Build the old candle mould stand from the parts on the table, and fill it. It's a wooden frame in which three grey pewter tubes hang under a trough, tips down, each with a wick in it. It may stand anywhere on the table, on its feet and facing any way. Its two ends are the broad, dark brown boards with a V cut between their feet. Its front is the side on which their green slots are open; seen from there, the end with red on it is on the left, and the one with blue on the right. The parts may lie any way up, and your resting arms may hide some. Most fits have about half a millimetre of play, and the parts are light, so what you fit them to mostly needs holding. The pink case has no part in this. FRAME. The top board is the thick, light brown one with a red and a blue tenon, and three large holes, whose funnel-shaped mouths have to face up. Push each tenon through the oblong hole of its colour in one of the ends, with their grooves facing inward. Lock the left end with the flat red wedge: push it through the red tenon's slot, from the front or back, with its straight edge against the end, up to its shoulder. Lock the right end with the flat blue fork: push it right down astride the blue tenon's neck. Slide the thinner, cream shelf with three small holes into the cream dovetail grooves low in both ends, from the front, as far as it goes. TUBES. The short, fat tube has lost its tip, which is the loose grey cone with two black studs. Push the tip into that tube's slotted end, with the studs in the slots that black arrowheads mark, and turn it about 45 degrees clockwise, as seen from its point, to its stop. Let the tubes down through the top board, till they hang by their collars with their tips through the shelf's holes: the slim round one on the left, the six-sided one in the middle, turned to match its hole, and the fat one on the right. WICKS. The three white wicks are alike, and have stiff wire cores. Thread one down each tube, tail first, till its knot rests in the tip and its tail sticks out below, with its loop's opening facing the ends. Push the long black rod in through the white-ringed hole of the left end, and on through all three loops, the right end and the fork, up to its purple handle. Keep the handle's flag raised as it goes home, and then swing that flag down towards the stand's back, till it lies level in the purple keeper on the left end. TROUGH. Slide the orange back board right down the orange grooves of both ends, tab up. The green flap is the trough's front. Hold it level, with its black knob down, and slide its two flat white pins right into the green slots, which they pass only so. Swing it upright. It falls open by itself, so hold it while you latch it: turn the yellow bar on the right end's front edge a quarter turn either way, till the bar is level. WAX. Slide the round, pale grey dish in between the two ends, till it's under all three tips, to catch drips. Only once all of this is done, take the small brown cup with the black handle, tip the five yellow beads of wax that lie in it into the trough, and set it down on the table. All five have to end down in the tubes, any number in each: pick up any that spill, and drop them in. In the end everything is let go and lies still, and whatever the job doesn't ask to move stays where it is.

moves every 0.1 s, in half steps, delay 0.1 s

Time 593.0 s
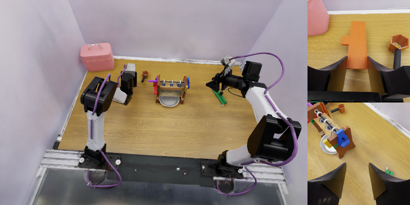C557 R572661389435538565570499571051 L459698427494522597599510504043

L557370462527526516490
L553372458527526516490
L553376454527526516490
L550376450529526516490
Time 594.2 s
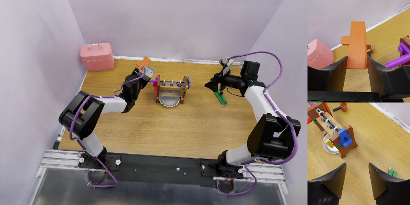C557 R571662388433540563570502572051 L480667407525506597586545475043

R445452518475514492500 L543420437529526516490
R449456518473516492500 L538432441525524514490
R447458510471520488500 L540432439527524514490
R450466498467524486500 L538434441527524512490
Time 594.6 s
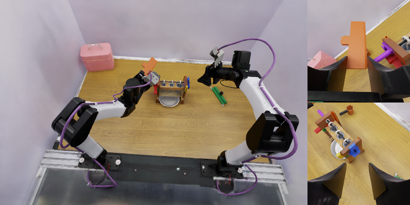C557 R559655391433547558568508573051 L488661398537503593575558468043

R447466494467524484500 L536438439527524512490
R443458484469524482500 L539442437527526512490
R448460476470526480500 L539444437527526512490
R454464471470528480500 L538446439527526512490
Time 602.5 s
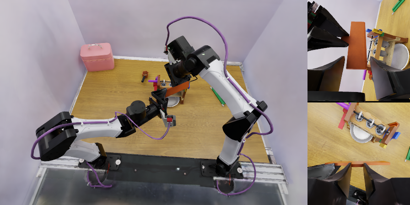C557 R523646371480585549589495545028 L515653359581499559519595475057

hold
hold
hold
hold
hold
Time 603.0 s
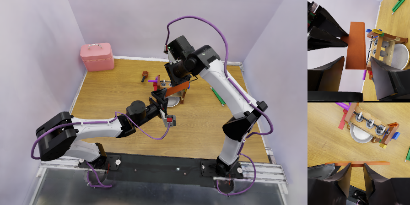C557 R523645371480584550589495545028 L515653359581499559519595475058

R501496518504508500490 L483500485
R501488538508516501490 L462500473
R503480566514526505490 L440504480490496497500
R507484592518538505490 L430514497480494495500
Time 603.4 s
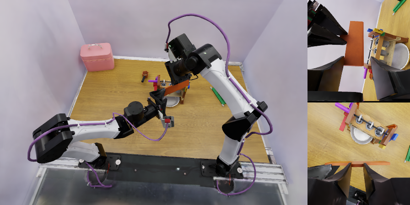C557 R523643371479583551590495544028 L513652357581498559520595476058

R512496579514536503490 L450526508476494500500
R510508583514538503490 L456540527468492500500
R510514585516540505490 L463546537460494497500
R506510580517536507490 L468544534462494497500
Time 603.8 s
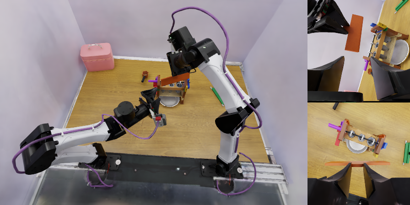C557 R524640383485578560595495530028 L503650357579497561527591470058

R505520592521540509490 L467532537459494493500
R503526596523542510490 L470520534457496487500
R500524582521534509490 L476508530465496489500
R502534576519532507490 L473502536463494485500
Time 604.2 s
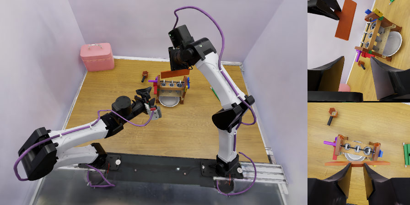C557 R525641393492573568599497515028 L497656364576507565531583455058

R501542570516530505490 L471504536459496483500
R501550568514528505490 L459506547452492479500
R503550564514528505490 L458508551450492480500
R502556552512522505490 L463514545446494480500
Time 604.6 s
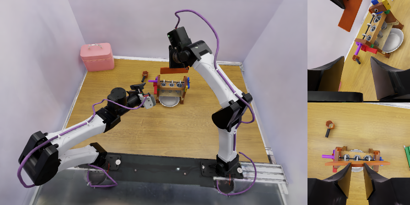C557 R526644399496569573600499506028 L491656369573511567539573445058

R501560540508518503490 L465522545444496480500
R498546528506512502490 L463524545442496480500
R499514520510510503490 L463524543442496478500
R501496520512510505490 L465522541442496478500
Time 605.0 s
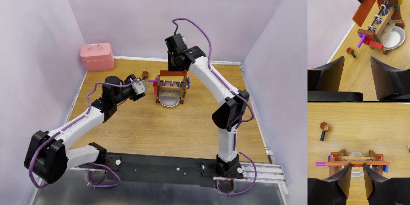C557 R526653404500569573600499501028 L483657379570520568551552432058

R503498514510510503490 L465522541444496478500
R505498510508510501490 L467520537446496480500
R507496510506510502490 L470518532453496481500
R506496506506508502490 L476518524457498483500
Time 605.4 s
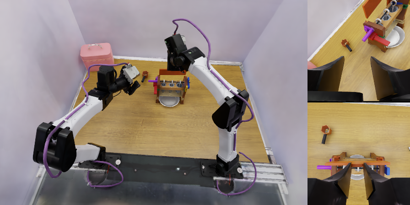C557 R526653405501567575600499499028 L476659387569529566559529425058

R504494504504506502490 L487512511469500488500
R502496502 L489510509473500490500
R500494500 L488508507477500492500
R500494498 L485506513479500491500
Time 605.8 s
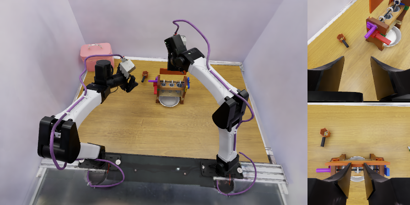C557 R526654406503565576600500496028 L473661389570534563562516423058

R498494498 L483506515479498491500
R498494498 L485506513481498493500
R498496498 L487506513481498493500
R498496498 L487504513483498493500
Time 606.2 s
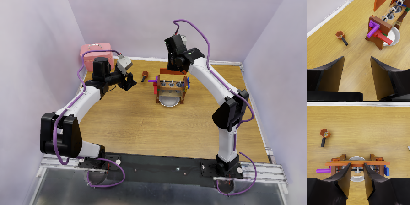C557 R526653406504565576600500495028 L471661391570536561564507423058

R498496498 L491504511486500495500
R498496498 L494504506490500497500
R500496498 L498502502492502499500
L498500502494502498500
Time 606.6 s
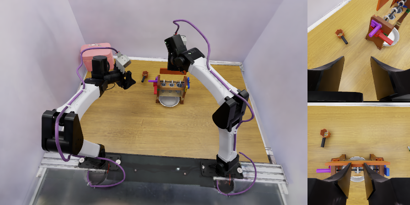C557 R526653406504565576600500495028 L469662393570538561564503424058

hold
L498500504
L496502504
L498504502
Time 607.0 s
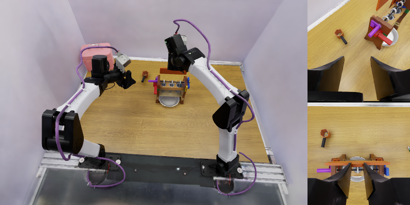C557 R526653406503565576600500495028 L469661393571538559564502423058

hold
hold
hold
hold
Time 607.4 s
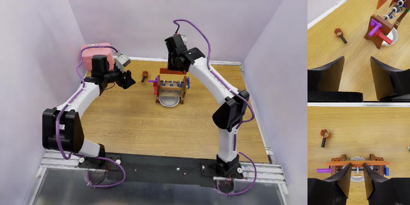C557 R526653406503565576600500495028 L469662393571539559564500423058

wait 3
R498508500
R498514500
R498520500
R496526500
R496530502
R494528504
R496522506
R496518506
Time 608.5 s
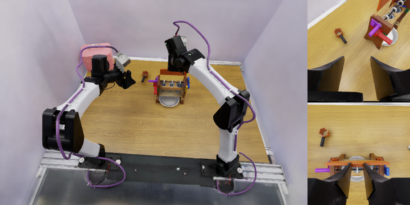C557 R527654405504565576600500495028 L469662393571539559564500423058

R496514504
R496516504
R496516502
R498514504
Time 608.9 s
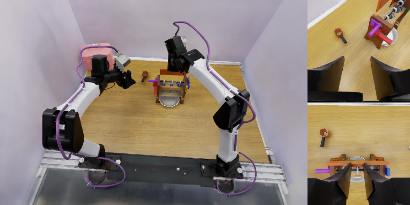C557 R527655406503565576600500495028 L469662393571539559564500423058

R498508502
R498502502
hold
hold
